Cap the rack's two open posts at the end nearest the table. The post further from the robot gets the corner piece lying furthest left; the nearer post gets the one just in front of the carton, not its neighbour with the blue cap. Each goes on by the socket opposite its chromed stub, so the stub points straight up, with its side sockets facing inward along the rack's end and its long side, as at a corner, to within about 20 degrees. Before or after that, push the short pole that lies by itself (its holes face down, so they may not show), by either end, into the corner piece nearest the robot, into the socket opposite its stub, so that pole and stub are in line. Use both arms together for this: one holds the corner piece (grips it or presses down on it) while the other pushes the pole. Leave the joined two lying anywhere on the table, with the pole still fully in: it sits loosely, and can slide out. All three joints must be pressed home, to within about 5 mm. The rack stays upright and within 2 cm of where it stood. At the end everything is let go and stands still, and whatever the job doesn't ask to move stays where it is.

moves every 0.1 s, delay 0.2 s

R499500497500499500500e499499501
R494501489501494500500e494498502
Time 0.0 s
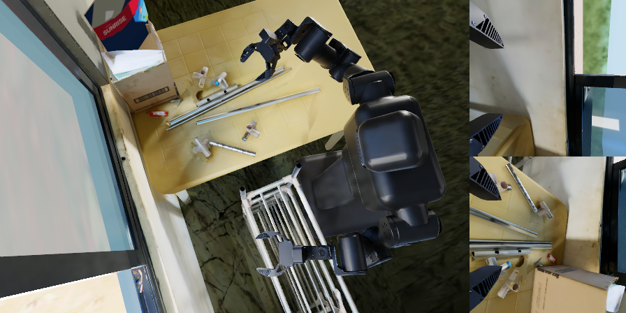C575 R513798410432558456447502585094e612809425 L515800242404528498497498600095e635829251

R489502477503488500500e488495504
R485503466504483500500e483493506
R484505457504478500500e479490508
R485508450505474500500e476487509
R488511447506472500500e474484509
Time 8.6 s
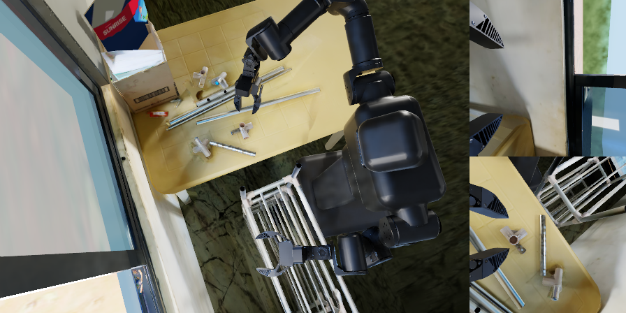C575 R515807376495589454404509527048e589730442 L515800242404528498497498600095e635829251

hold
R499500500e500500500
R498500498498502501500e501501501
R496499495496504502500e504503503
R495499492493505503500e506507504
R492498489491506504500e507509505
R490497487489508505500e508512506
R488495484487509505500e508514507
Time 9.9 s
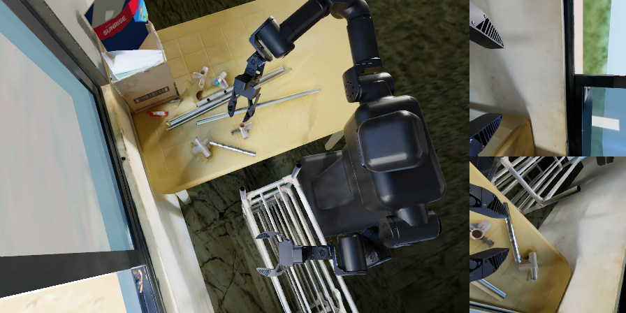C575 R504803364467565432415510551048e594741446 L515800242404528498497498600095e635829251

R478487477482517501500e497524501
R478489478482518498500e494524499
R479492478483518496500e490523497
R481496478485518494500e487521495
R485502479487518490500e484519493
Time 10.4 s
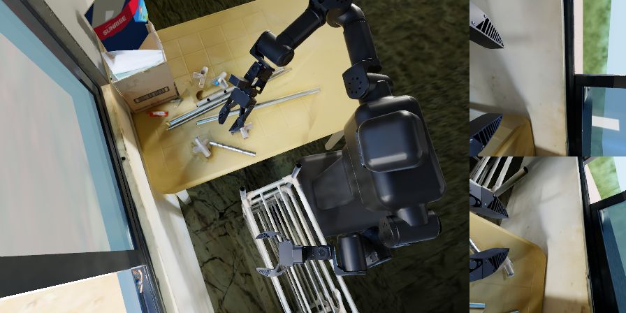C575 R492798353444543430436530570048e592753446 L515800242404528498497498600095e635829251

R489507479490516488500e481515492
R492512480493515487500e479511490
R496518481496515485500e477507489
R502524483499514483500e477504488
R507527486502512483500e477501488
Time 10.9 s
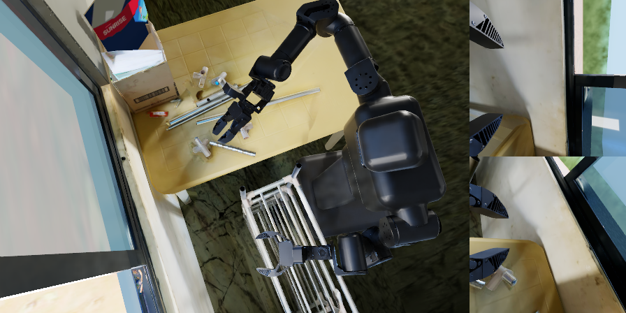C575 R486803344433547443470553579048e583760442 L515800242404528498497498600095e635829251

R512529491504510483500e478497488
R516531495507510483500e479494488
R518530501510510483500e480492487
R520528504511508484500e482490488
R520525510511507486500e485489490
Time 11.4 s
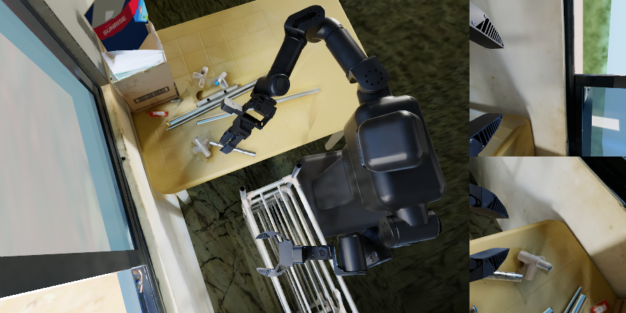C575 R492819341442572462504549587048e573759436 L515800242404528498497498600095e635829251

R520522513511507487500e488488491
R519518515511506489500e489489492
R516513515510505491500e491490493
R513510514509505493500e493491494
R509506510506503495500e495493496
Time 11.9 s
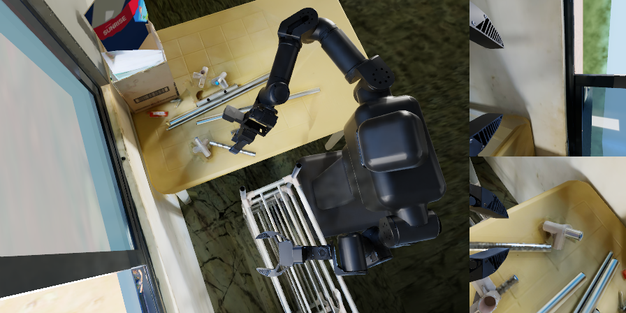C575 R502830348457589484524528593048e566755432 L515800242404528498497498600095e635829251

R506504506503501497500e498496498
R502501503e499499499
hold
hold
hold
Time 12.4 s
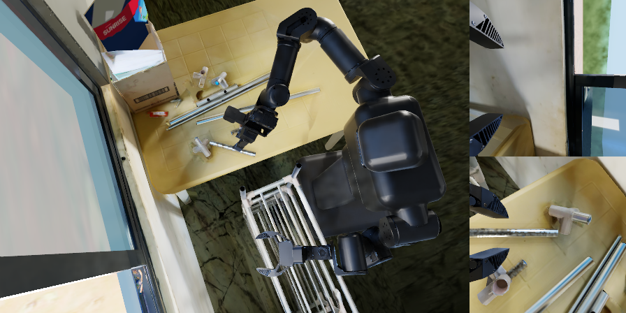C575 R504832351461592490528522594048e564753430 L515800242404528498497498600095e635829251

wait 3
R498505499501501500493
R497510498501501500493
R496513498500501500494
R496514499
R495514500
R494515500
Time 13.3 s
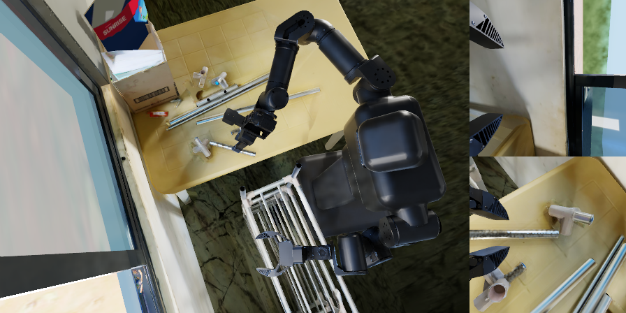C575 R503835350461592491529521593042e562754428 L515800242404528498497498600095e635829251

R494515500
R496511500
R497510501
R496510500
R497509501
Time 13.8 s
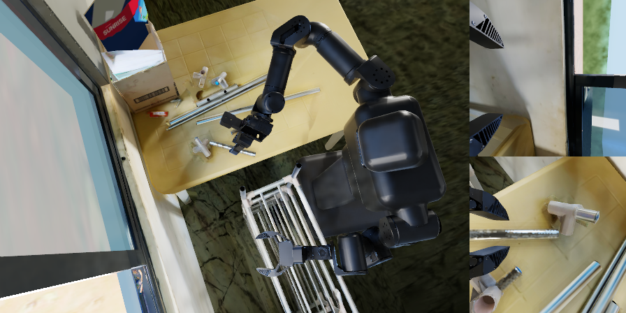C575 R501841349461592491529521593042e560755426 L515800242404528498497498600095e635829251

R498506501
R499504501501500500460
R499502500500500500460
R499501501500500500468
R500501502500500500480
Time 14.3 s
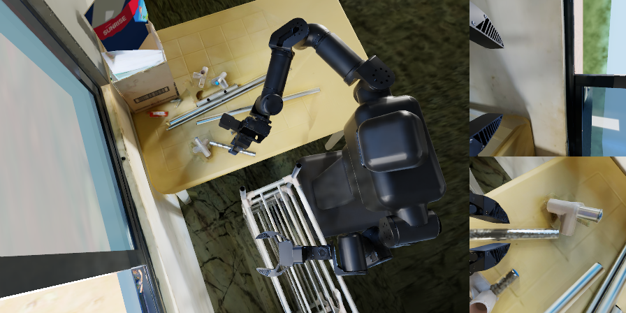C575 R500843349461592491529521593020e559756425 L515800242404528498497498600095e635829251

R500501501500500500480
R500501501500500500480
R500490501
R500479501
R507465508495498500490
R515459515489495501490
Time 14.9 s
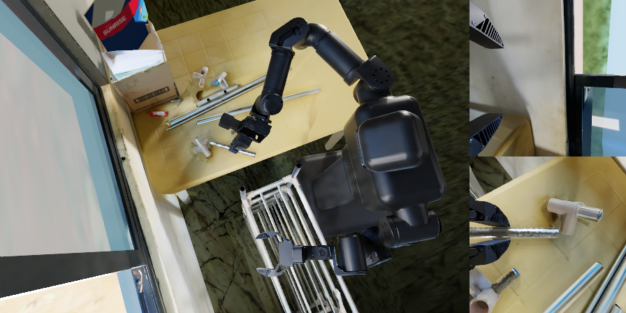C575 R501839349462592490528522593020e563755428 L515800242404528498497498600095e635829251

R509474513492497501490
R502490504
R500498498
hold
hold
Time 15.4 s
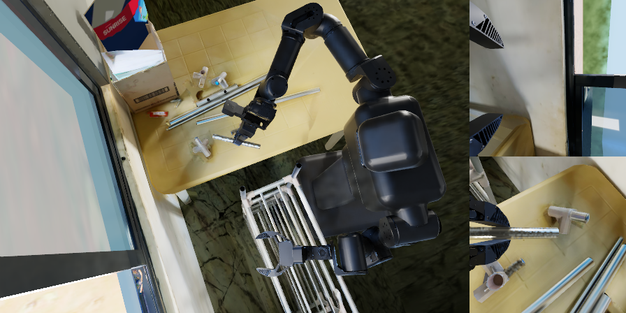C575 R504831353463591481525529592020e571753435 L515800242404528498497498600095e635829251

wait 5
R503500499499498501490e504502503
R512499497495493504490e517507512
R525498498492486507490e535511522
R539497504492480509490e551510528
R552497513496477509490e562502529
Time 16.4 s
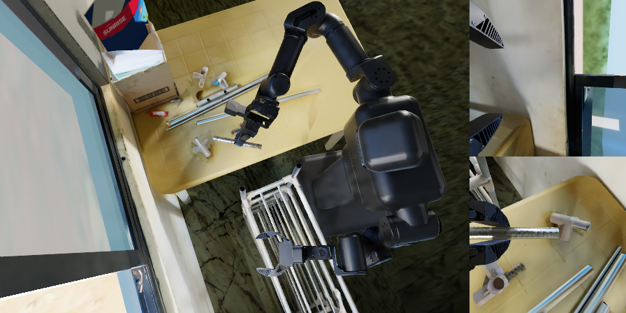C575 R508829351459586471512537592020e579753439 L515800242404528498497498600095e635829251

R564502524501476507490e567490524
R571508532507476505490e566479517
R569512538511478501490e558471509
R560513534512482498490e543471503
R538509525509490498490e526479500
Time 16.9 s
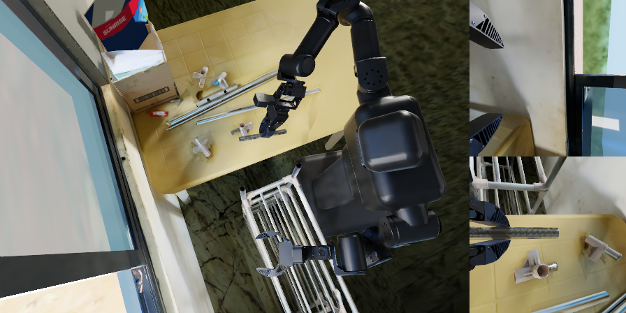C575 R539830363466584457468533589020e605750449 L515800242404528498497498600095e635829251

R518504511504496499490e511490499
R504501503
hold
hold
hold
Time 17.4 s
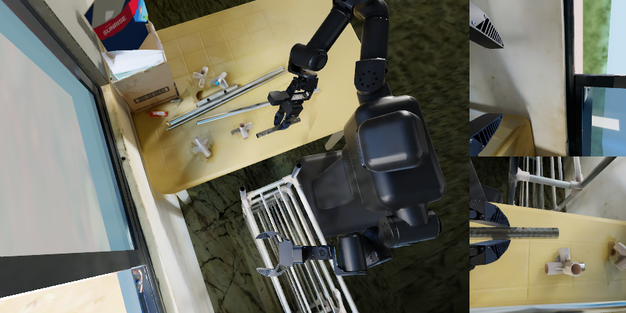C575 R549832369471587461460526588020e615742449 L515800242404528498497498600095e635829251

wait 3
R502507519503501498490e505494499
R507518556508502493490e514482497
R509519568510503491490e515479496
R504510541506503495490e508488498
R500502510
hold
hold
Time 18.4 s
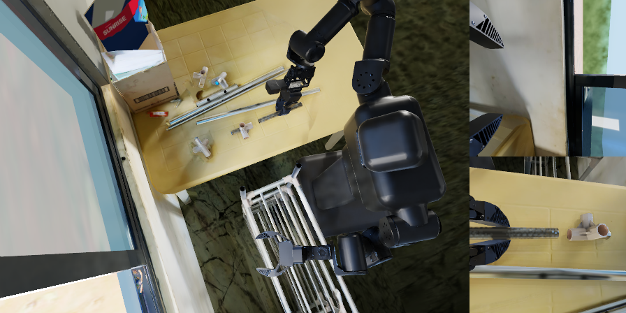C575 R552838387478593470464521591020e619738449 L515800242404528498497498600095e634828250

hold
L494495514499504501500e495499494
L482485550496515503500e483496480
L476480588492527504500e469490464
L483486602490532502500e463484457
L494499589489528500500e466482460
L500505556491518499500e478486473
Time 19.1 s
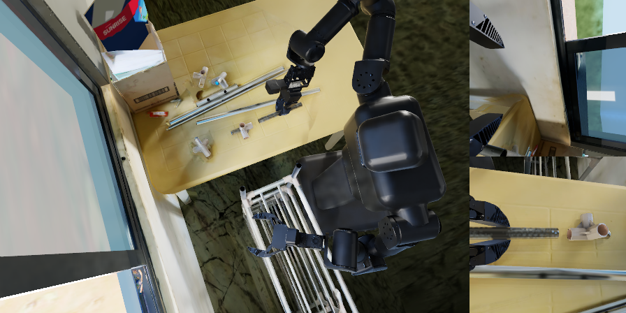C575 R552838387478593470464521591020e619738449 L509795275408527530533509594095e626825240

L501505524496508499500e490493488
L500501504
hold
hold
hold
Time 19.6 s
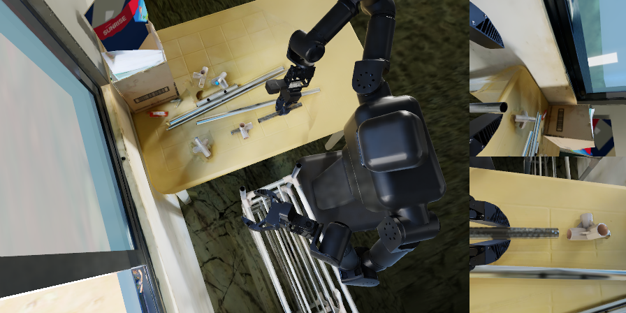C575 R551838387478593470464521591020e619738449 L509796285412529538543514589095e619821232

L500500505500501500500e498500500
L498500519501505500500e492498501
L496500538502510500500e484496500
L497501556503515499500e477494500
L500502568503518498500e471491500
L504506577502520498500e467488500
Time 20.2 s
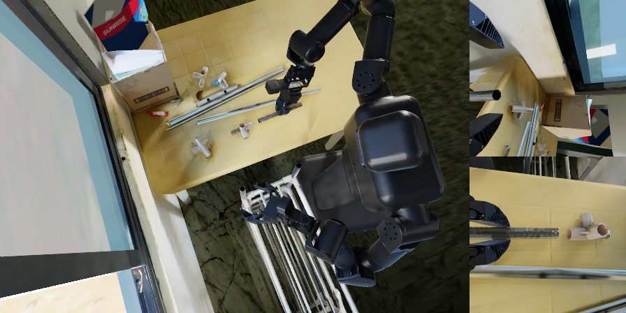C575 R551838387478593470464521591020e619738449 L508796299418528550554511583095e614820232

L508511580501521497500e465485500
L513519579500522495500e463482500
L516526572498521495500e463479500
L518534563496519494500e465476499
L517541551494516493500e466474499
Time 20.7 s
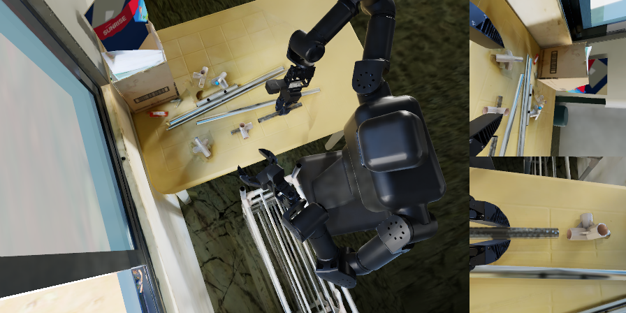C575 R551838387478593470464521591020e619738449 L513802337443531576581504558095e598812233

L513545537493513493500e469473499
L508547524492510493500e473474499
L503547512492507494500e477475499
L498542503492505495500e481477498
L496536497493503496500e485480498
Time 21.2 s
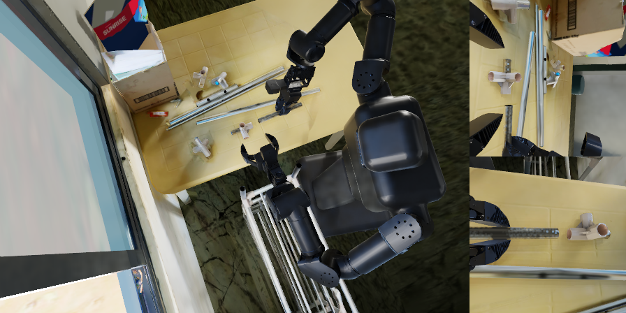C575 R551838387478593470464521591020e619738449 L520823355465545583592498540095e584801232

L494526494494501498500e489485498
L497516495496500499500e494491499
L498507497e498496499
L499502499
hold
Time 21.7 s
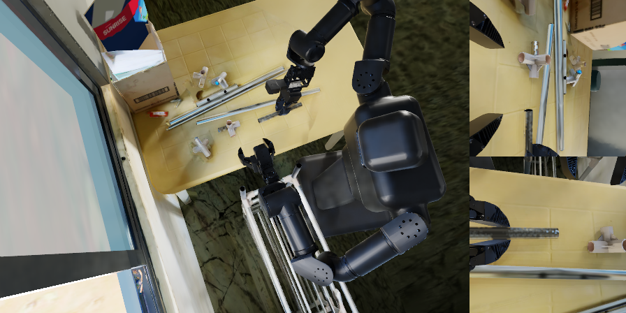C575 R551838387478593470464521591020e619738449 L518835354469552580593497538095e579795232

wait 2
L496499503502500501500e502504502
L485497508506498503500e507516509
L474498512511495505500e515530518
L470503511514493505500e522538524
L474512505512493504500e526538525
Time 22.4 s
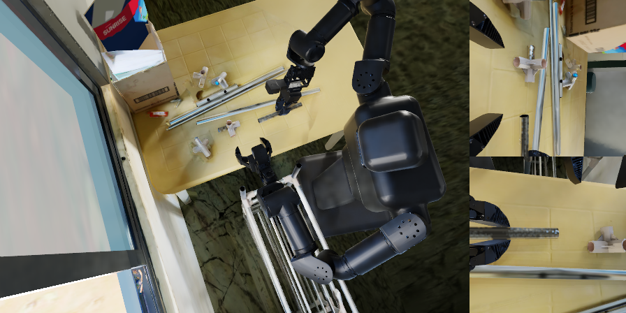C575 R551838387478593470464521591020e619738449 L512833356464544582592499540095e582799235

L481517500509494503500e526532523
L490515498505495501500e519521515
L497509498502498499500e509509507
hold
L498498500
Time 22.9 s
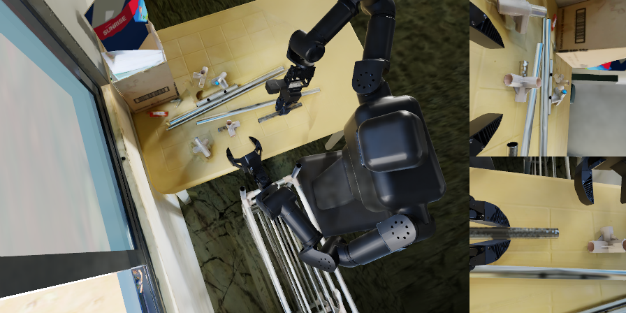C575 R551838387478593470464521591020e619738449 L504839357456532584588498547095e590812244

hold
hold
hold
hold
hold
hold
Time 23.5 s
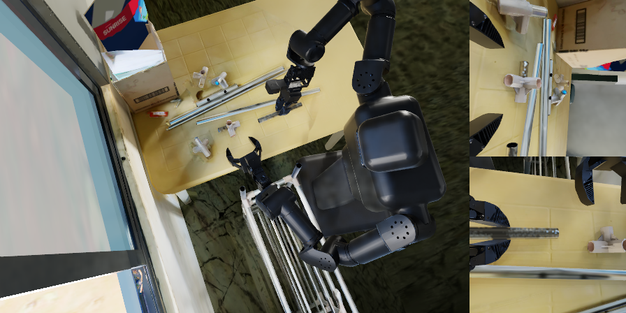C575 R551838387478593470464521591020e619738449 L504839357456531584588498547095e591812244

hold
L499502503500500500460
L497504507501499500460
L496505509501500500460
L497507509500500500472
L495507510499500500488
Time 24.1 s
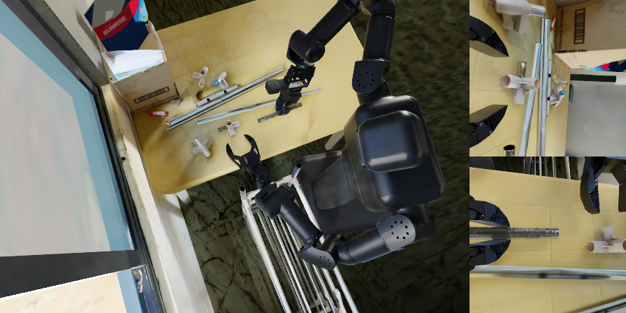C575 R551838387478593470464521591020e619738449 L502839359455530584588498548059e590812246

L494505513500500500495e489493510
L494504512e488492508
L495506508
L497504506
L498503504
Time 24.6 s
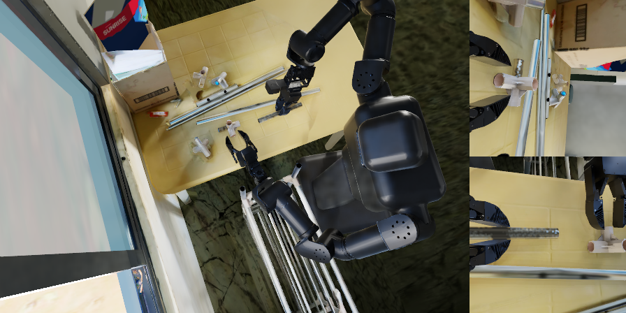C575 R551838387478593470464521591020e619738449 L500842365455530584588498548048e587811251

L499501502499500500460
L501501501499500500460
L501501501500500500462
L501501500500500500472
L501501500500500500472
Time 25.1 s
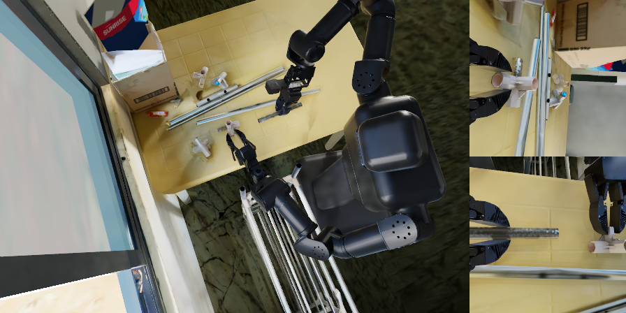C575 R551838387478593470464521591020e619738449 L499842366455530584588498548029e586811252

L501501500500500500472
L505499500500501500490
L509496500500502500490
L518497499499504499490e498495485
L523499499499505499490e499495483
L519500498499504501490
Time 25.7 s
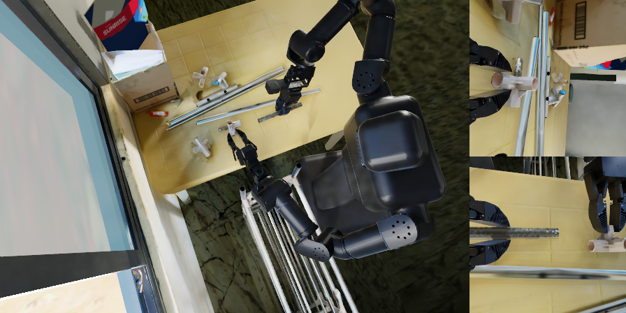C575 R551838387478593470464521591020e619738449 L503841366458530585589497545029e586810250

L516501500500504500490
L514502500500503500490
L512502500500502500490
L511502500500502500490
L509502499
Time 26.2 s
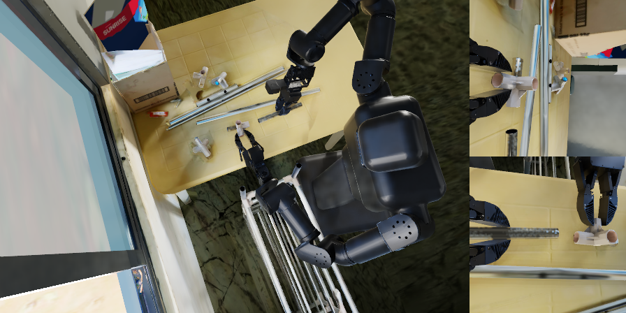C575 R551838387478593470464521591020e619738449 L510841365462531587592498540029e587810245

L508502499500502500490
L508503500e498496495
L508505500500502500490e498496495
L505504500
L502502500
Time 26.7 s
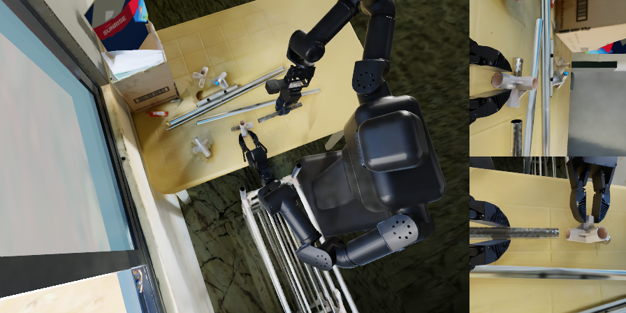C575 R551838387478593470464521591020e619738449 L514842365465530589593498538029e588810243

hold
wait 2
R500501498500501500490 L500501499500500499514
R500502496500503500490 L500501499500500499508
R501504495500503500490 L500501499499500500507
R502504494500502499490
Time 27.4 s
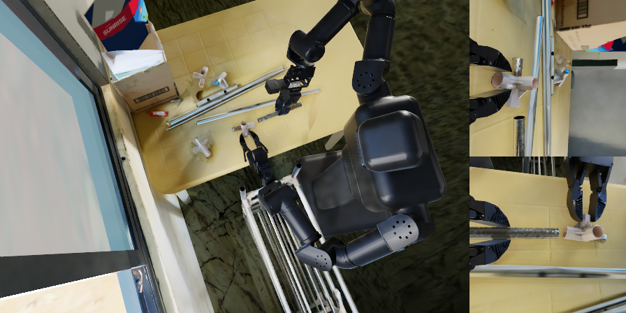C575 R551838387477593471466521592020e618738449 L514842365465530589593497537035e587809243

R502503495500502499490 L500500500500501500500
R500502495500502500490 L500501500500503500500
R501503495500503500490 L500501500500504500500
R501503494 L499500501500504500500
R502503494499502499490 L500500501500504500500
